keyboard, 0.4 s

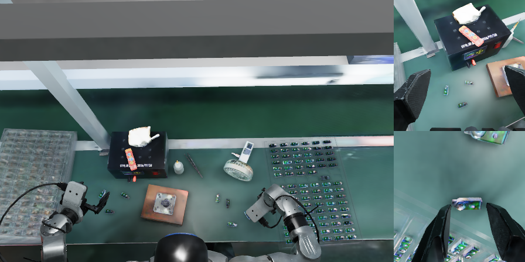R 233 1104 188, 0 100 0, -63 0 78, 39. L -317 882 195, 29 58 76, 93 1 -37, 82. Camera 1119, -1 92 40, 100 1 0

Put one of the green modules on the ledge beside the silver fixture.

R> a1 r10 q1 x12
